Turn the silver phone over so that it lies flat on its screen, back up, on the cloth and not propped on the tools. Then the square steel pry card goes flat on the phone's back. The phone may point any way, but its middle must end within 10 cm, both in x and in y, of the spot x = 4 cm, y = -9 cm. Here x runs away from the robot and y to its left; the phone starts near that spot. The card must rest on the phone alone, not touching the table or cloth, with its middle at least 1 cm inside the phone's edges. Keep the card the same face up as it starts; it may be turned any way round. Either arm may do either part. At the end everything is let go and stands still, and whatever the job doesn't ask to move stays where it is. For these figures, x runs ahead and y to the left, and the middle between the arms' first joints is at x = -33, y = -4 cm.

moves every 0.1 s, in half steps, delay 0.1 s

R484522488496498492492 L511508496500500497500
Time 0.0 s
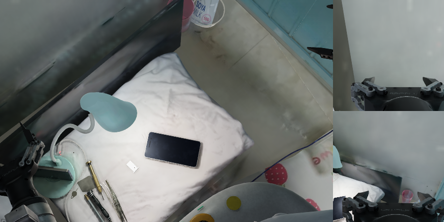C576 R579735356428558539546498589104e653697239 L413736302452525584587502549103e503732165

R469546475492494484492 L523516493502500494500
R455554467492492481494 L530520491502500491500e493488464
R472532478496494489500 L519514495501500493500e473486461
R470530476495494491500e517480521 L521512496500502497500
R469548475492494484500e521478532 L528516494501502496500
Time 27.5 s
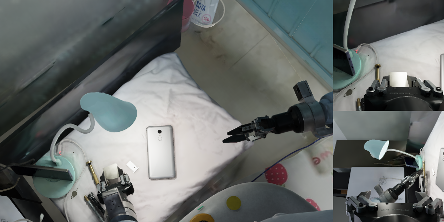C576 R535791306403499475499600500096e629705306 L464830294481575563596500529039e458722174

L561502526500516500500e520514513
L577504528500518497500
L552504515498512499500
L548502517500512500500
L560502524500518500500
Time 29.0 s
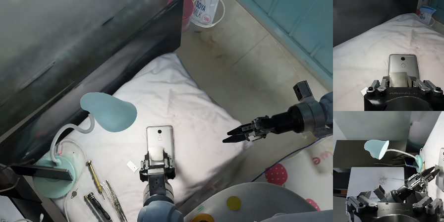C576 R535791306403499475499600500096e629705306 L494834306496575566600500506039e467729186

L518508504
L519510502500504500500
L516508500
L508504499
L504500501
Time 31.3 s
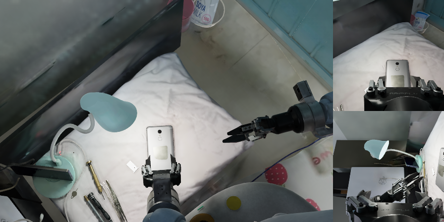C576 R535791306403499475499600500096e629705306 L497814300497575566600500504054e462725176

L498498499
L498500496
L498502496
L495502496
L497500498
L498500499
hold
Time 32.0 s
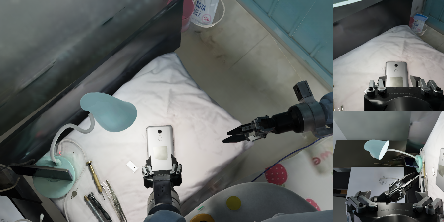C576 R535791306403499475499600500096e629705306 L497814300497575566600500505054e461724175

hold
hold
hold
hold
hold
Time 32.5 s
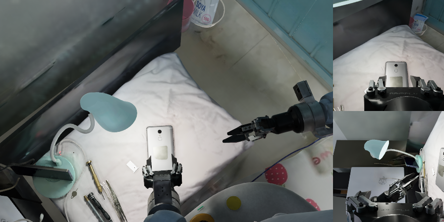C576 R535791306403499475499600500096e629705306 L497814300497575566600500505054e461724175

hold
hold
hold
hold
hold
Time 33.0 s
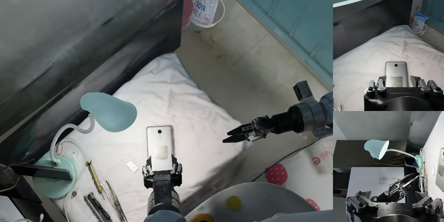C576 R535791306403499475499600500096e629705306 L497814300497575566600500505054e461724175

hold
hold
hold
hold
hold
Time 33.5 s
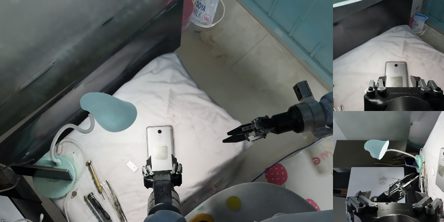C576 R535791306403499475499600500096e629705306 L497814300497575566600500505054e461724175

done
